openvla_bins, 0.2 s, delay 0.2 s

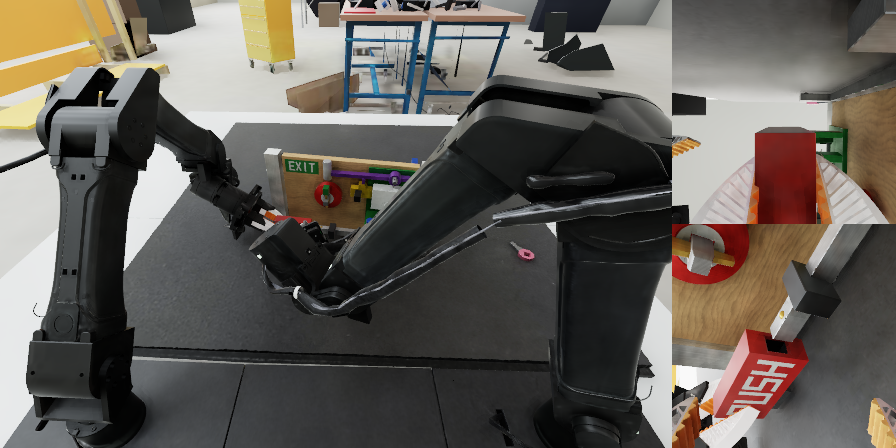R -43 39 569, -7 -28 96, 42 86 28, 68. L -123 3 655, 86 48 16, 19 -61 76, 20. Camera 487, 0 -76 -65

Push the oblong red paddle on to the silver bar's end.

128 128 128 128 128 128 194 128 128 128 128 128 128 13
